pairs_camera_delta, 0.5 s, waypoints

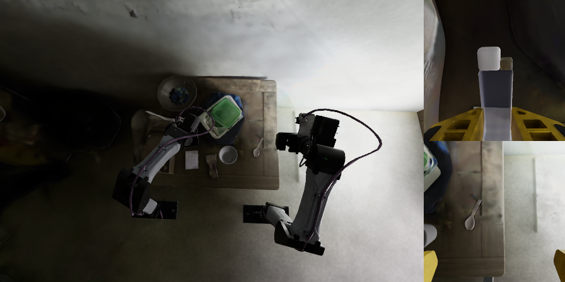R 302 -6 770, 4 -21 98, 100 4 -3, 94. L -108 -5 1004, 3 3 100, 99 -14 -3, 21. Camera 1050, -2 -26 -96

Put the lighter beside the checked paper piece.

R: position x=+0 y=+0 z=+0 | L: position x=+2 y=+6 z=+49 rotation rx=-0.7 ry=-3.0 rz=-5.1 grip=-6
